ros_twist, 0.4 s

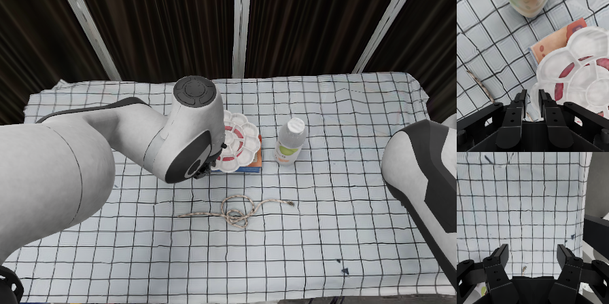R 412 -354 250, 0 0 -100, -100 -4 0, 63. L 494 46 105, 0 0 -100, 89 -46 0, 17. Camera 194 -22 877, 40 3 -92, 4 -100 -1

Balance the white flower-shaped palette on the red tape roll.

right_twist: {linear: {x: 0.000, y: 0.000, z: 0.000}, angular: {x: 0.00, y: 0.00, z: 0.00}}
right_gripper: {position: 0.063}
left_twist: {linear: {x: -0.007, y: 0.007, z: 0.053}, angular: {x: 0.00, y: 0.01, z: 0.00}}
left_gripper: {position: 0.022}
